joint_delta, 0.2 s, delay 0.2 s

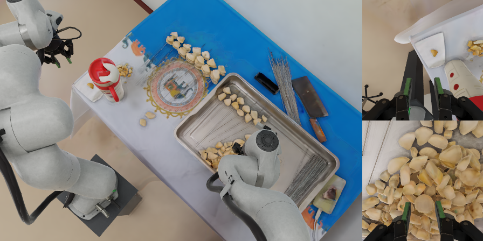R joints -3 11 28 -139 -10 148 27, 444 -92 79, 0 0 -100, 13 -99 0, 44. L joints 24 -1 32 -129 -1 118 -5, 268 690 197, -8 -16 -98, 89 -46 0, 41. Camera 133 -17 1363, 20 17 -97, 64 -77 0

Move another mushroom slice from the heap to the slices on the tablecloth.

R501498500501501492501501 L500500500500500500500501
